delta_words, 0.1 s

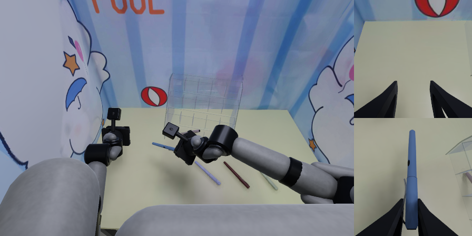R 2 552 366, -48 80 36, 46 -13 88, 16. L -223 562 473, 4 55 83, 100 0 -4, 39. Base. Camera 701, 0 72 70, 100 0 0

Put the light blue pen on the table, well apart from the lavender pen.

R left 24 down 35 near 13 cw 2 tipleft 6 close 16 L right 0 open 1 B500500500
